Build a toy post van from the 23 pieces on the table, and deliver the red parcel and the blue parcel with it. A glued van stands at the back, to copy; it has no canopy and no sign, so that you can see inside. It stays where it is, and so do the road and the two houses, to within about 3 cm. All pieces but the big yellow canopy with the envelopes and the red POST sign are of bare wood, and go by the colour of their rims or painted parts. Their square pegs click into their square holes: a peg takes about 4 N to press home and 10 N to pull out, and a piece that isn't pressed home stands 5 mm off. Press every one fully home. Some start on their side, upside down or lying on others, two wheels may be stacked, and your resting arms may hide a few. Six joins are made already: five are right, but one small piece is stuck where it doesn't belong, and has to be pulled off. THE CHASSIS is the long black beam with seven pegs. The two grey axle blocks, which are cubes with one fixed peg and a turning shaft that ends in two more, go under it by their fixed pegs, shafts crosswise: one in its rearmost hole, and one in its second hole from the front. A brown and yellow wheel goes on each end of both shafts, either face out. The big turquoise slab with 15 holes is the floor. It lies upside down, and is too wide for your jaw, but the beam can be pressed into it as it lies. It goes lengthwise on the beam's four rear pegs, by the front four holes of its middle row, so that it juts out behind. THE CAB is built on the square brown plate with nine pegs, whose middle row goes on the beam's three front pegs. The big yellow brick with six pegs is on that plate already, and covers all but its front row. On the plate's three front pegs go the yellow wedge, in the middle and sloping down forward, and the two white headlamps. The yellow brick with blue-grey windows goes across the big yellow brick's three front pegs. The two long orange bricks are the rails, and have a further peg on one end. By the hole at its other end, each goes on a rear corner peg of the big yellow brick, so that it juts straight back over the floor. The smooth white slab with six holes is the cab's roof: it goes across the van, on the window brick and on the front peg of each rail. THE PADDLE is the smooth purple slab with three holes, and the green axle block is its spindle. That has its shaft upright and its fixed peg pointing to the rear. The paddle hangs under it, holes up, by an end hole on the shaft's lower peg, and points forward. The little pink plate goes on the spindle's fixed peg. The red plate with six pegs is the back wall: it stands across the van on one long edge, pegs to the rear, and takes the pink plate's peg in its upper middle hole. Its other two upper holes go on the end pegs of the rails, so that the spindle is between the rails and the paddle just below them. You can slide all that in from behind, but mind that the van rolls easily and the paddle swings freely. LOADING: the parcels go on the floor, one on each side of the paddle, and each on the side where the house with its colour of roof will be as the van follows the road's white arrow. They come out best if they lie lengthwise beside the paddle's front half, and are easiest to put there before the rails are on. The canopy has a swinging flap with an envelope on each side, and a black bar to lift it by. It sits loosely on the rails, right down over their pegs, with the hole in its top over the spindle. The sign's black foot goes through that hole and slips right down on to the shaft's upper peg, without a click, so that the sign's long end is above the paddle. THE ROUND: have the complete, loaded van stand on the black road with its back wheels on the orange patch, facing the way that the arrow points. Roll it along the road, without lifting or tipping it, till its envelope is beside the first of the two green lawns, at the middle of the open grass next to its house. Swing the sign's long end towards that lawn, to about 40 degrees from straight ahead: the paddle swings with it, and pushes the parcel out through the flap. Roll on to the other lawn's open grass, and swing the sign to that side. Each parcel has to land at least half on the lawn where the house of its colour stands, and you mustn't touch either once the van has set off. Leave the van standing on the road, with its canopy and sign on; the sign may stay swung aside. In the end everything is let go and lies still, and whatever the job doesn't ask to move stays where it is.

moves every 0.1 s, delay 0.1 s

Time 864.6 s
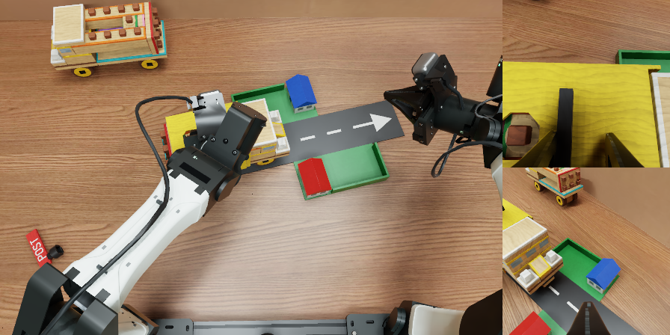C570 R560657339429544555561499579000 L485682335486572568597497524032

L500498501
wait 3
L502500500
L503500501
L505500502
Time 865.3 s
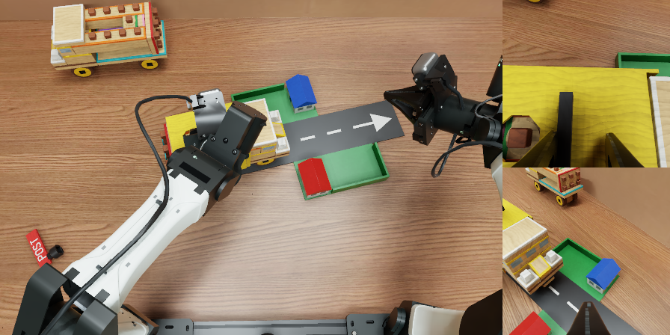C570 R560657339429544555561499579000 L485681335485571568597497524032

L508501502
L511503502
L515505502
L514511501497500501500
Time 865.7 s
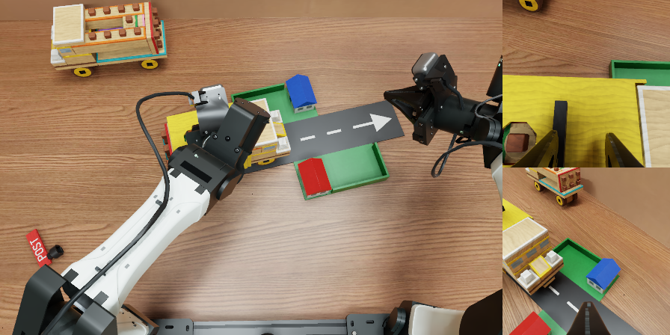C570 R560657339429544555561499579000 L488678337487569571597495523033

L513514501496499502500
L511514500496499502500
L510513501496499501500
L508513500496499501500
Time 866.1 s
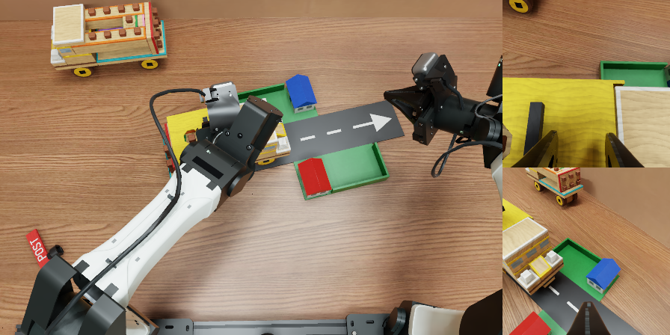C570 R560657339429544555561499579000 L492678338487569571597495523033

L507513499496499501500
L505514498496499502500
L504514498496499502500
L503514498496499502500
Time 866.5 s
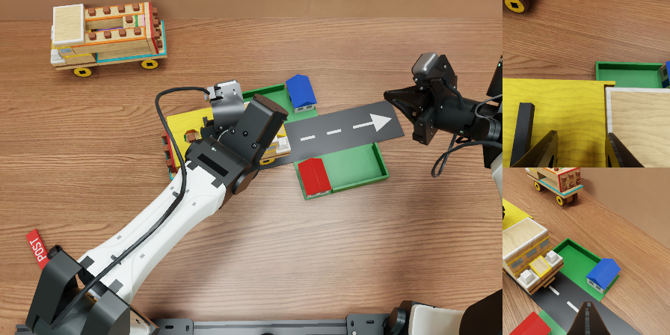C570 R560657339429544555561499579000 L493678338487569571597495523033

L502514498496499502500
L500514497496499502500
L499514497496499502500
L497512497497499501500
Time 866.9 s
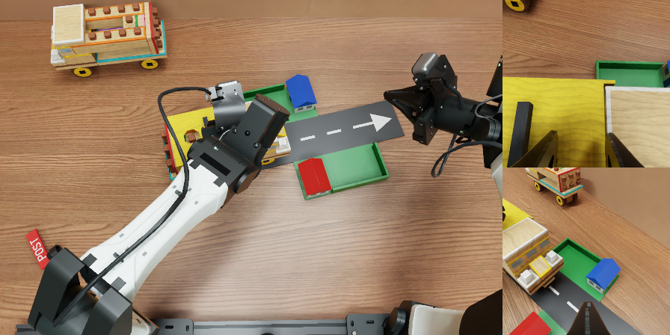C570 R560657339429544555561499579000 L493679338486570570597495523033

L495511496497499501500
L494511496497499501500
L493511495497499501500
L494511495497500501500
L495511494497500501500
L495511494497500501500
L495511494497500501500
L495511494497500501500
L495511494497500501500
L496509496
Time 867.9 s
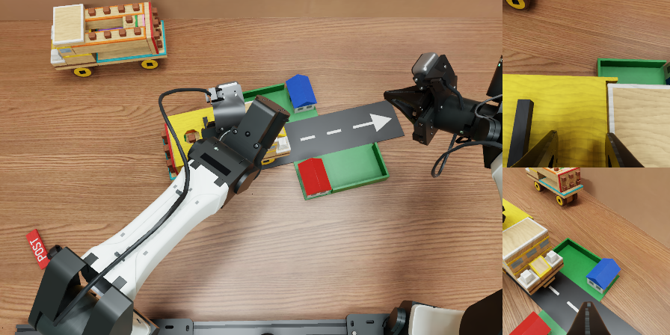C570 R560657339429544555561499579000 L493680337486571569597497523033

L497505498
L498502499
hold
hold
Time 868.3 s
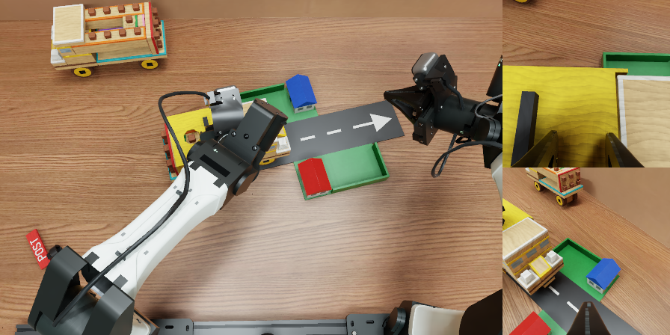C570 R560657339429544555561499579000 L492682337485571568597497524033

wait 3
L500497500
L500494500
L500486500
L500478500
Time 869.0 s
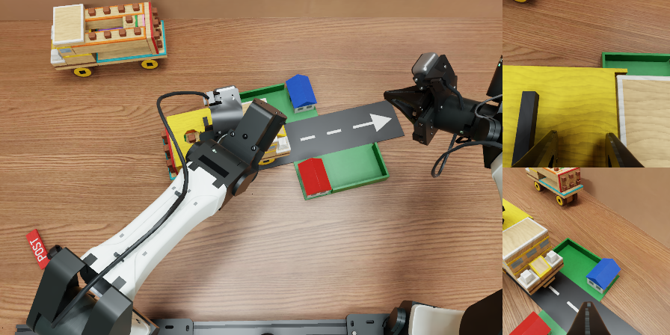C570 R560657339429544555561499579000 L491682336485572568597498523033

L502466503
L504455506503500498500
L504463506504500498500
L504476505504500498500
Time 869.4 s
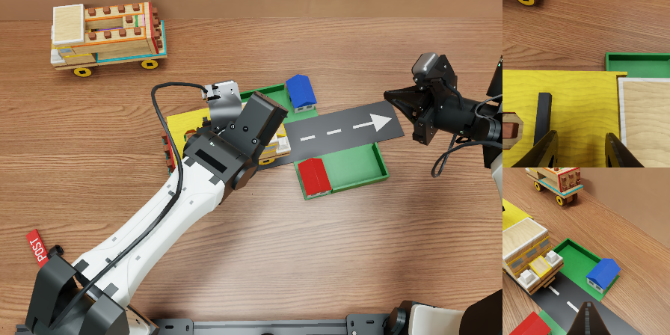C570 R560657339429544555561499579000 L491674336485572567597498523033

L502488503
L502491503
L502491503
L502490503
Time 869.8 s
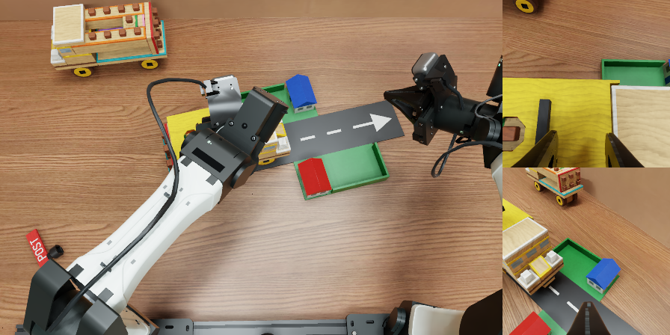C570 R560657339429544555561499579000 L491672336486572568597497523033

L502492503
L501495502
hold
hold
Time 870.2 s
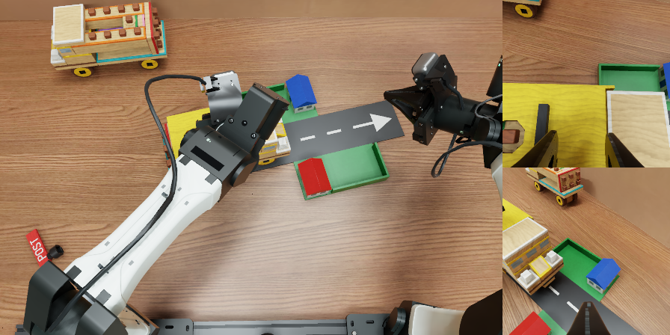C570 R560657339429544555561499579000 L492670336486571569597496523033

hold
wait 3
L485499492498491498500
L471496483496482496500
L450498473495468492515
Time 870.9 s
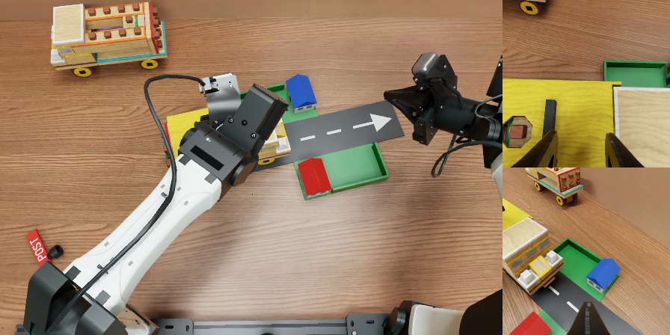C570 R560657339429544555561499579000 L488672333480575563596501528033

L437497468498457489515
L430502465501450487507
L430510463503447487500
L429523459502447489500
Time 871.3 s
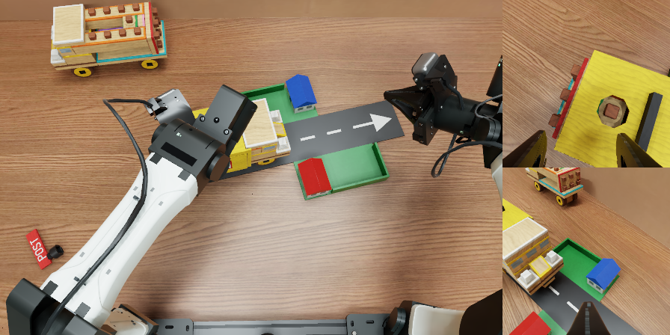C570 R560657339429544555561499579000 L466671322461580546574498567047

L429533456500447491500
L432538455499448492500
L434541454499449493500
L438545453499450493500
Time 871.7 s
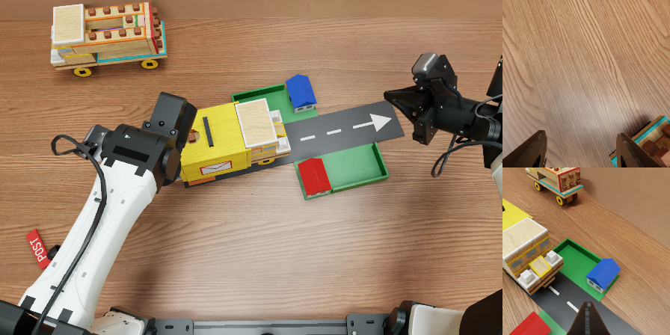C570 R560657339429544555561499579000 L440680310448583518528496596047

L440547453499452494500
L444551455499454495500
L446553457499456496500
L453559460497462497500
